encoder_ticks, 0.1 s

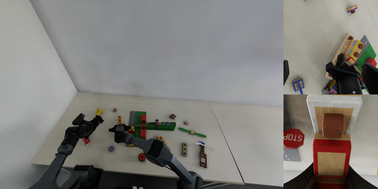R joints 66 140 -108 -47 43 -100, 337 179 62, 66 20 -73, -27 96 2, 31. L joints 5 56 -38 -9 42 -47, 244 303 213, 54 -6 -84, 65 -60 46, 99. Camera -93 -7 906, 69 4 -72, 10 -99 3
2801,3638,823,1510,2534,907,31,2107,2679,1619,1946,2530,1519,99

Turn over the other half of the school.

2802,3641,827,1496,2549,924,0,2107,2679,1619,1946,2530,1519,100
